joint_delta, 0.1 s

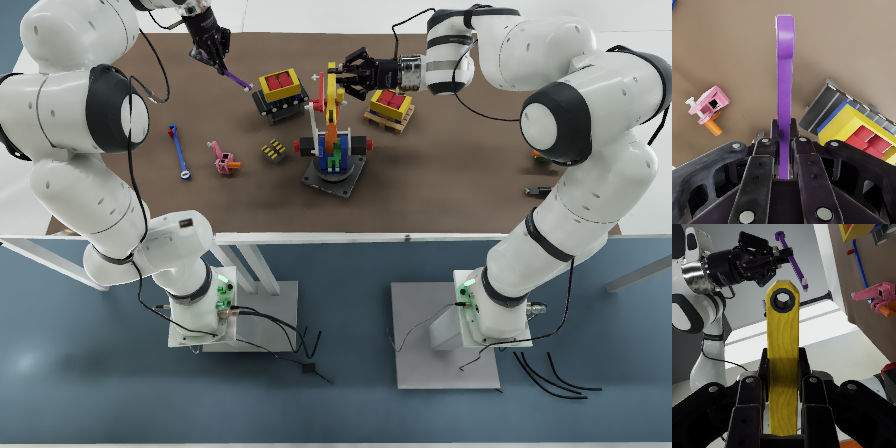R joints 25 6 -2 -129 106 106 -30, 465 34 251, -2 100 -1, -31 -1 -95, 23. L joints 17 0 -26 -109 -7 103 -59, 527 339 219, -11 -12 -99, 82 -57 -2, 10. Camera -294 6 982, 42 2 -91, 1 -100 -2

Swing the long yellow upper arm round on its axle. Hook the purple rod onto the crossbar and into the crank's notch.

R497500497519494498461478 L491448494491469463545490
